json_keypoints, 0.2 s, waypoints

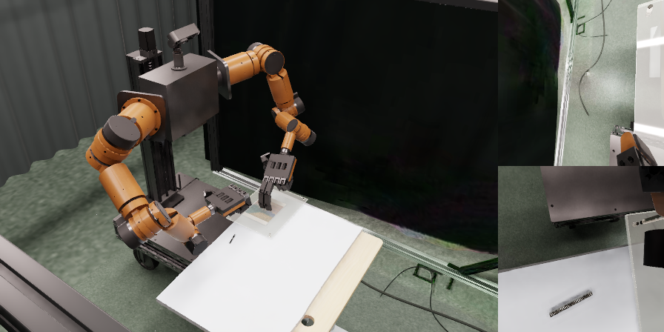R 270 -105 43, -9 24 -97, -78 -62 -8, 0, tips -93 -88 133, -87 -95 127, -43 -76 100, -37 -90 42, -19 -109 34. L 339 156 32, -9 41 -91, 72 -61 -35, 151, tips -95 46 167, -184 204 102, -160 228 98, -37 91 43, -18 109 35. Camera 1210 -1358 1351, -46 68 -56, 83 56 0
{"right": {"points": [281.2, -133.6, 158.8, 278.2, -98.3, 43.7, 262.6, -110.8, 42.0], "thumb": [-92.8, -87.6, 132.6], "index": [-86.5, -94.9, 126.6], "middle": [-43.1, -75.9, 99.9], "ring": [-37.4, -90.3, 42.3], "little": [-19.4, -109.4, 34.0]}, "left": {"points": [349.8, 106.3, 141.1, 400.6, 104.1, 2.8, 278.0, 207.6, 61.9], "thumb": [-94.7, 46.0, 167.0], "index": [-184.5, 204.1, 101.6], "middle": [-160.4, 227.8, 98.3], "ring": [-36.9, 90.7, 43.1], "little": [-18.4, 109.1, 35.2]}}

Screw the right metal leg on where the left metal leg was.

{"right": {"points": [281.2, -133.6, 160.9, 278.2, -98.3, 45.8, 262.6, -110.8, 44.1], "thumb": [-93.1, -87.4, 132.9], "index": [-86.4, -95.0, 127.4], "ring": [-37.2, -90.3, 42.7], "little": [-19.4, -109.6, 34.4]}, "left": {"points": [349.7, 106.1, 141.3, 400.5, 104.1, 3.0, 277.9, 207.5, 62.1], "thumb": [-94.1, 46.0, 166.9], "index": [-184.1, 203.5, 101.5], "middle": [-160.2, 227.7, 98.8], "ring": [-37.0, 90.7, 43.1]}}
